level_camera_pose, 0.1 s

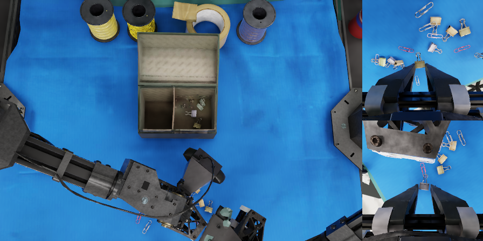R 92 735 -79, -39 89 23, 52 1 86, 16. L -9 736 -23, -2 100 -1, 77 0 -64, 16. Camera 781, 2 97 23, 100 -2 0
R523684230461589523552501586016 L498684244498600499577500436016

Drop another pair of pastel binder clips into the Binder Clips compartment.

R527680235458588521551504586003 L497678246508600500571494430000
